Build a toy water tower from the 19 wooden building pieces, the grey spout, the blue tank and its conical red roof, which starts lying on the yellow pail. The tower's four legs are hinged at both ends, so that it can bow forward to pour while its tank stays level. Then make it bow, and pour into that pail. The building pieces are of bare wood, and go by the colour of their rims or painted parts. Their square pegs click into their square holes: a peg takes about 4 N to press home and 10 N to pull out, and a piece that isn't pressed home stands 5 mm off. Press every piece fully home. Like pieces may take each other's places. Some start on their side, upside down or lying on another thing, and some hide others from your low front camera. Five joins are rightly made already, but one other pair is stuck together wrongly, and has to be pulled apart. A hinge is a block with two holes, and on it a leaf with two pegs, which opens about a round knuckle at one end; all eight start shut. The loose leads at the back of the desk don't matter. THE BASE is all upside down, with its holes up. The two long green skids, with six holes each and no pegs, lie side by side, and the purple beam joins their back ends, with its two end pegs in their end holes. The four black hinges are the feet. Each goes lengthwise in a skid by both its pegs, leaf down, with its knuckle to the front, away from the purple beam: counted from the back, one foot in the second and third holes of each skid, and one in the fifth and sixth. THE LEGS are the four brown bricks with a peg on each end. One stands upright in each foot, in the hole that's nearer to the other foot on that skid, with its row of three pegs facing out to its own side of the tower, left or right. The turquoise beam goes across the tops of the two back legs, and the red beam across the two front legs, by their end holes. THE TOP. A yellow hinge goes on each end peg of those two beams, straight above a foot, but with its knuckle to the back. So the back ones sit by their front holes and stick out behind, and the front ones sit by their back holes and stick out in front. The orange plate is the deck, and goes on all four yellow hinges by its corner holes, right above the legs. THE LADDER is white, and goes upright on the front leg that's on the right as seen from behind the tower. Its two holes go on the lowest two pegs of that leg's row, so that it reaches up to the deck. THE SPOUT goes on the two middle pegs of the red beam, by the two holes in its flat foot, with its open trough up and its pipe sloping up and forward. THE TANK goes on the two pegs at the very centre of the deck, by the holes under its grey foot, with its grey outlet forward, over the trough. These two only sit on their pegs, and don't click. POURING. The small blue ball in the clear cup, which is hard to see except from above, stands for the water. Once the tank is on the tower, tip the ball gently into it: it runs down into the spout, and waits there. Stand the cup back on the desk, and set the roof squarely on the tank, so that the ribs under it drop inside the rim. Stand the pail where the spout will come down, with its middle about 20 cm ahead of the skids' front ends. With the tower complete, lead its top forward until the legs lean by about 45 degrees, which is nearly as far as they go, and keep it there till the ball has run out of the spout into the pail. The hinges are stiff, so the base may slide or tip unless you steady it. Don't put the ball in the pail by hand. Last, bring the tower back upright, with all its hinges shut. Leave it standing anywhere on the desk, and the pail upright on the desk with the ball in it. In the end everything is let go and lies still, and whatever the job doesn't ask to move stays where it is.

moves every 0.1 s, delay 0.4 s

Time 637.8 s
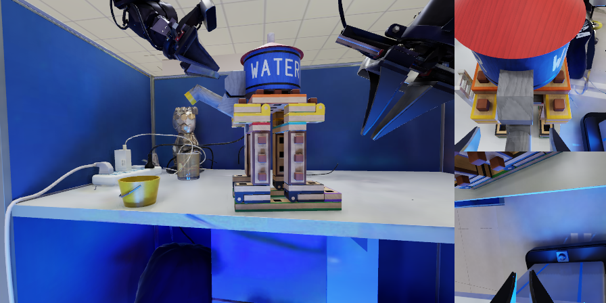C502 R541499313463586535586546477010 L494466357582557502503500400049

R509485524488509504500
R508492527488509505500
R507498530488509505500
R507501532488509505500
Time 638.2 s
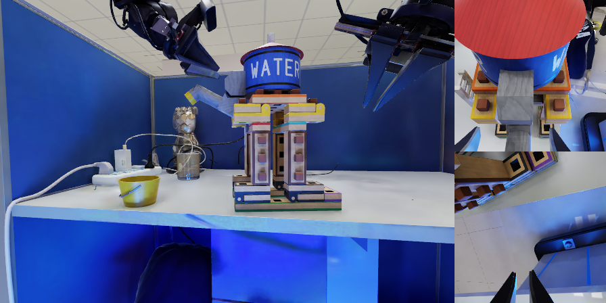C502 R546489322464589527579544458010 L494466357582557502502500400049

R506507531488509505500
R505513529488509504500
R504517529487510504500
R502511518491507504500
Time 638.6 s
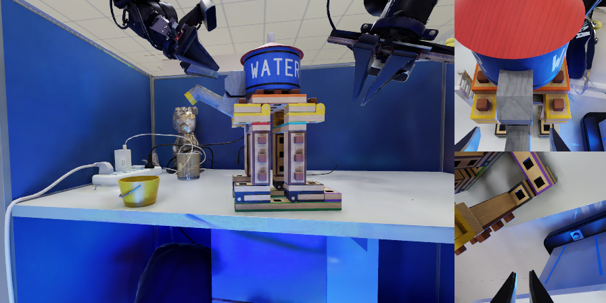C502 R550486336463591520572542445010 L494466357582557502502500400049

R500516514491507504500
R499521517490508504500
R499527521489509503500
R499520515492507503500
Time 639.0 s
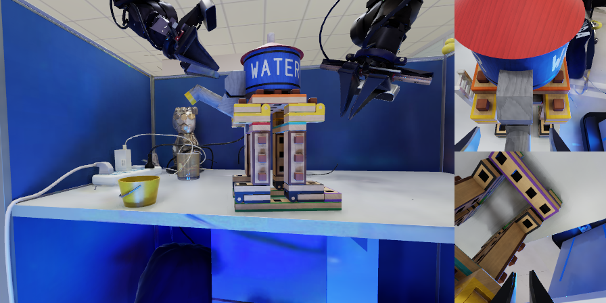C502 R552491346462591513565537434010 L494466357582557502502500400049

R498516510493506502500
R497516508493505502500
R497518506493505502500
R496515504494505502500
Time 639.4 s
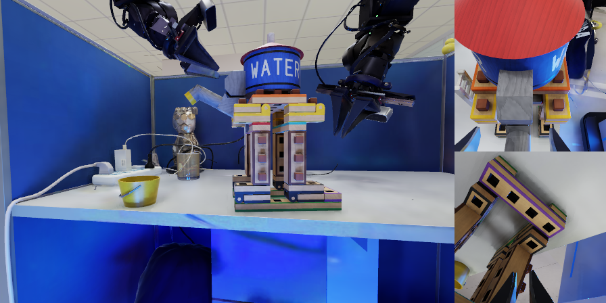C502 R552499353460591507558531424010 L494466357582557502502500400049

R496511503495504502500
R497509502496503502500
R497508502496503502500
R497508501496502502500
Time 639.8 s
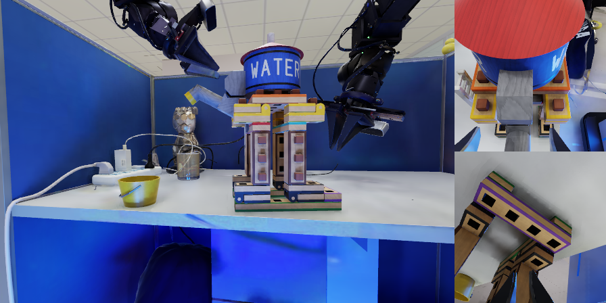C502 R552506357459591504553527419010 L494466357582557502502500400049

R497508501496502501500
R497507501496502501500
R498505500496502501500
R498503499497502501500
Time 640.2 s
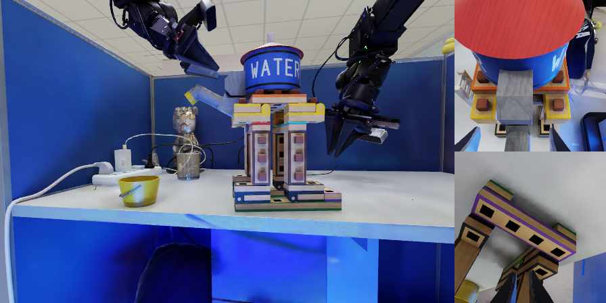C502 R552509358459591502549524417010 L494466357582557502502500400049

R498502498498501501500
R498501497
R498501497
R498501496497501501500
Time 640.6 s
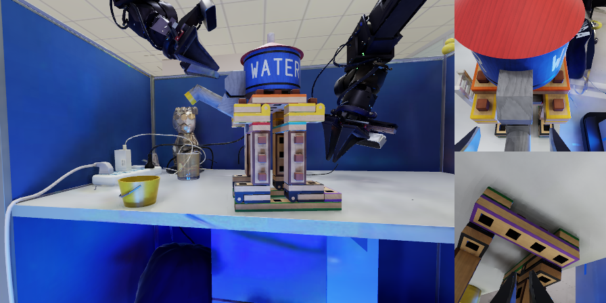C502 R552511359459591501548523415010 L494466357582557502502500400049

R499501496497501501500
R499501496
R498501496
R498501496
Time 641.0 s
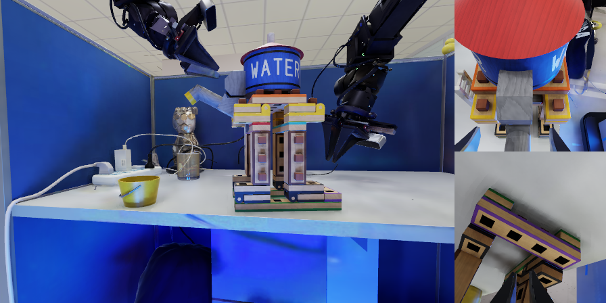C502 R552511360459591502548523415010 L494466357582557502502500400049

R498501496
R498501496
R498501496
R498501497
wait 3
R495510500 L509506500
R491517500 L517511501
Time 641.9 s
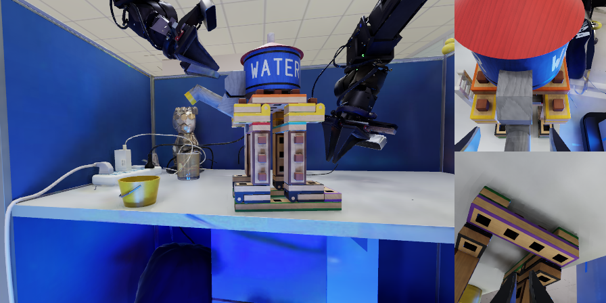C502 R552511359458591500547522414010 L494466357582557502502500400049

R491517501 L516511502
R492514502 L512511504
R493512502 L508512505
R494512501 L507512505
R495510501 L507511504
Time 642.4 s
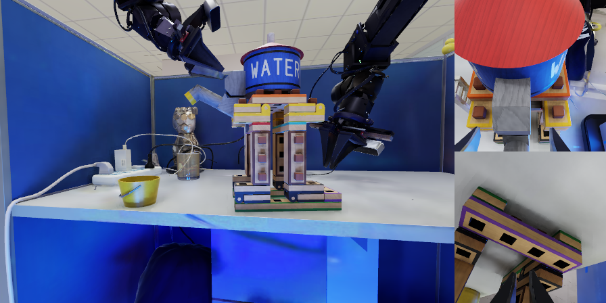C502 R549516358458591499547521414010 L499467356583556501501501400049

R496509501 L506510504
R498506501 L504509504
R498506500 L504510503
R499507500 L506511503
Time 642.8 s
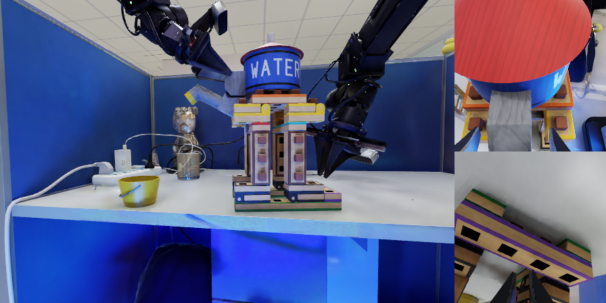C502 R547519358458591499547521414010 L501468357583556502501501400049

R498509500 L507511503
R499507501 L505510504
R499503501 L502508504
L501507503
